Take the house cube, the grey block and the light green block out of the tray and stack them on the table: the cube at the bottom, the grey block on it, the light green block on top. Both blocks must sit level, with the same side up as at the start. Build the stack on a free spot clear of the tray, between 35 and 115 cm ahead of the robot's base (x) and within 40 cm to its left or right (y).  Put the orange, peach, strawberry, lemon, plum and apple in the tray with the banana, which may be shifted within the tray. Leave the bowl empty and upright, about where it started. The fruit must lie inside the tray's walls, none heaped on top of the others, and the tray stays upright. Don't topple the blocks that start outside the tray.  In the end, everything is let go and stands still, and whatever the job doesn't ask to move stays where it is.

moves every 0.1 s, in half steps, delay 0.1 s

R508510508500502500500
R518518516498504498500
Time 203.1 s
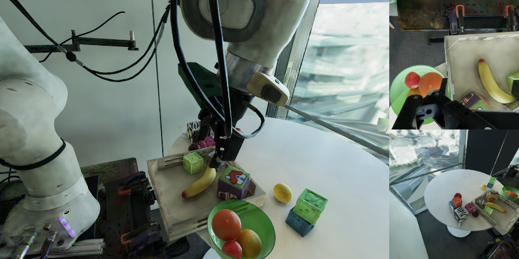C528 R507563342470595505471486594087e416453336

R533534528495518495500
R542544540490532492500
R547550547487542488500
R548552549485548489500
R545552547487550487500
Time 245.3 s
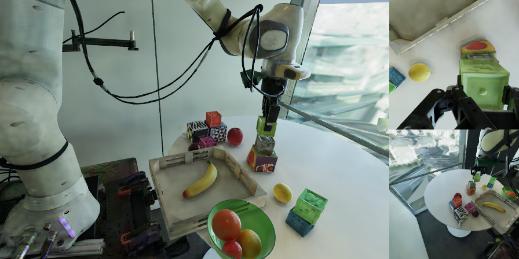C528 R564574399503600498514501599049e457466359

R516508527506490507490
R508510527506490507490
R506508525506492507490
R501506524505492505490
R497504523507492505490
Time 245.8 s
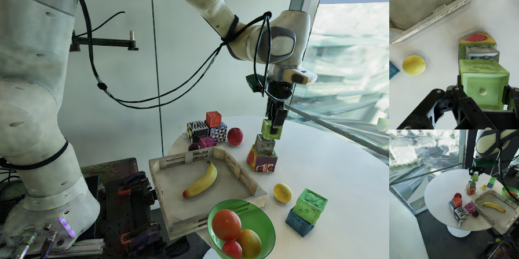C528 R569577400502600498511502599049e462470361

R493506522507492505490
R493506522507494505490
R493502522507494505490
R493498524507494503490
R495494524509494502490
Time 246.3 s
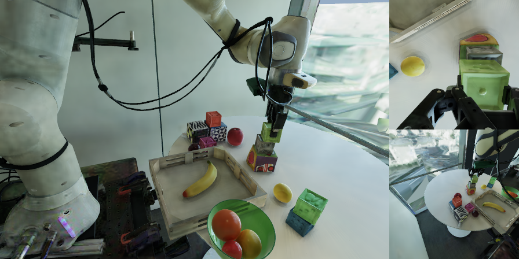C528 R569580399501600497510503599049e463471361

R495490524509494502490
R493490524509494502490
R493490524509494502490
R494490520506496501490
R495492513
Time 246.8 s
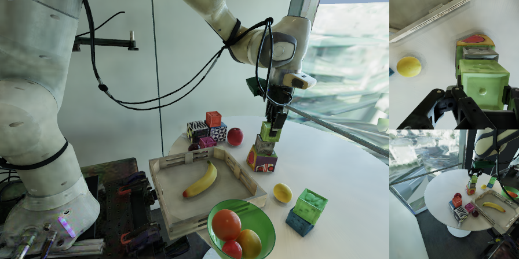C528 R569580401501600499509501600049e464471361

R495494505
R496496501
R497498497
R497498497
R497498497
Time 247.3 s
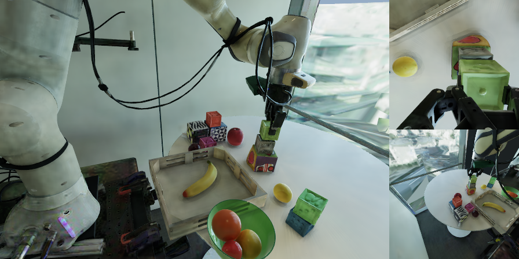C528 R569580403500600501508499600049e464471361

R496498499
R496498499
R496498499
R496498499
R496500499
R496500499
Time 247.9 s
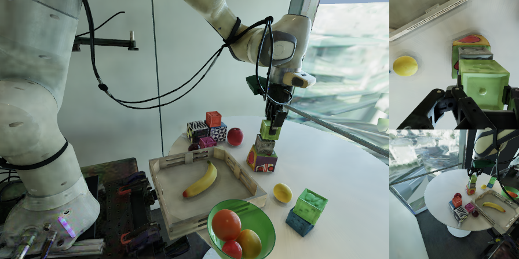C528 R569579403501600501508499600049e463471361

R496502499
R496502499
R496500499
hold
hold
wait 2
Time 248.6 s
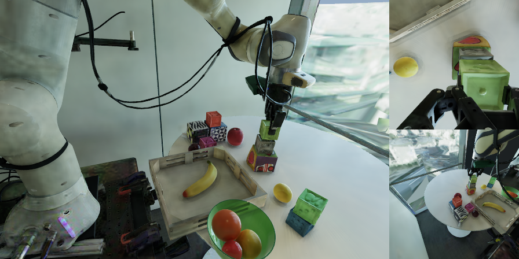C528 R569579402500600501508499600049e463471361

hold
R500506500
R500510500
R502512500
R502512502
R505512503
R507512503
R507510503
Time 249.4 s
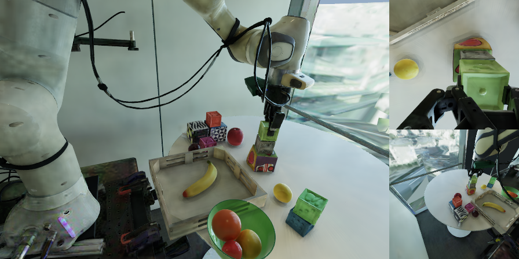C528 R568580402500600501508499600049e463471361

R509508502
R509508502
R509508502
R509508502
R507506503
R507506503
R507506503
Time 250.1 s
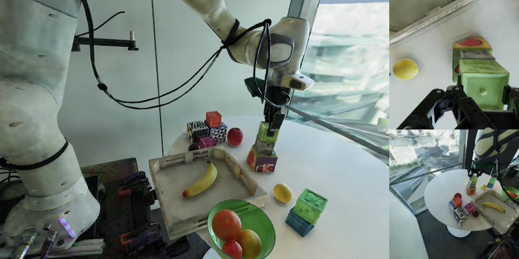C528 R568581402500600501508499600049e463471361

R505504503500500500531
R504502501500500500531
R504500501500500500531
R504500501500500500524
R504500501500500500515
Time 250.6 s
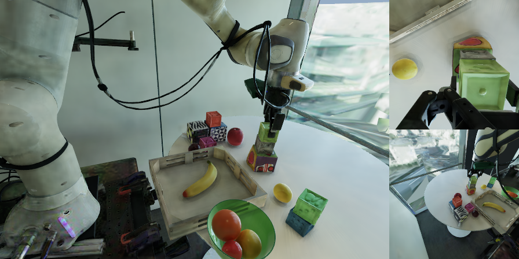C528 R568582402501600501508499600069e463471361

R504498501500500500506
hold
hold
hold
hold
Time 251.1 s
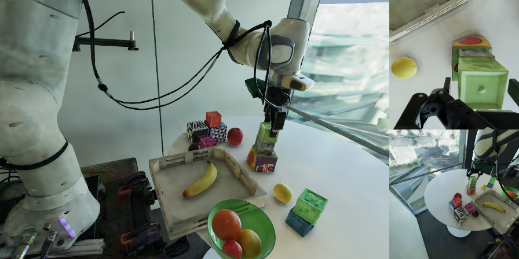C528 R569581403501600501508499600080e464471361

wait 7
R495486497
R491472496
R491446486
R490424475
R493422448500504500500
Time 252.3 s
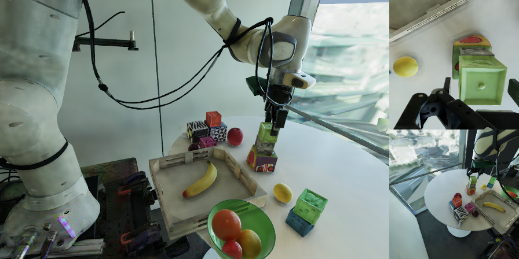C528 R569579402500600501508499600080e463471361

R494430426500506500500
R493452424
R492474416500504502500
R491492412500504502500
R487502405502506502500
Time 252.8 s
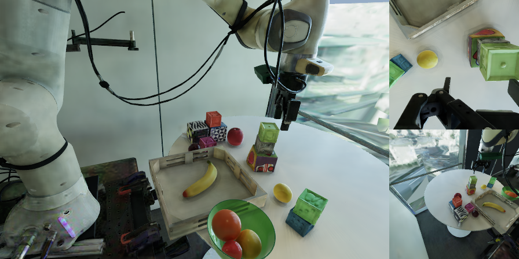C528 R571568390501600500513500599080e460468357

R484504428
R482514430502504500500
R484524430502504500500
R486532429502506498500
R489552433503506497500
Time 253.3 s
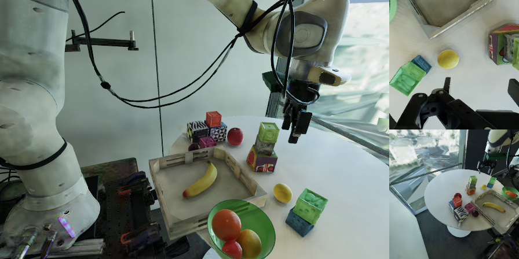C528 R572571375498600499518501598080e461467354

R491568441503506495500
R493580448503506495500
R494592464502506498500
R495594477502506498500
R497588484
